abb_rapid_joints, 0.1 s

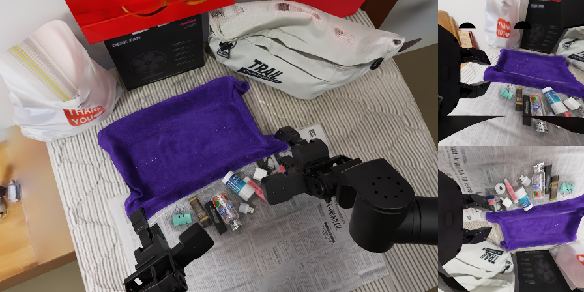R joints -5 -34 58 -112 42 62 32, 374 -135 76, 51 4 -86, 86 -10 51, 51. L joints 12 42 -45 -120 -39 61 -12, 338 221 77, 67 8 -74, -71 -22 -67, 50. Camera 192 100 961, 27 -11 -96, -39 -92 -1
T_ROB_R: MoveAbsJ [-4.8,-34.0,58.2,-111.8,42.4,61.8,32.1], vmax, fine, tool0;
T_ROB_R: g_MoveTo 50.9;
T_ROB_L: MoveAbsJ [11.7,42.0,-45.1,-119.7,-39.1,60.9,-11.6], vmax, fine, tool0;
T_ROB_L: g_MoveTo 50.4;

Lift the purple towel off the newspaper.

T_ROB_R: MoveAbsJ [-8.1,-33.4,61.6,-109.2,44.3,61.7,34.7], vmax, fine, tool0;
T_ROB_R: g_MoveTo 50.0;
T_ROB_L: MoveAbsJ [8.5,41.9,-48.9,-117.4,-42.0,62.0,-13.8], vmax, fine, tool0;
T_ROB_L: g_MoveTo 49.6;
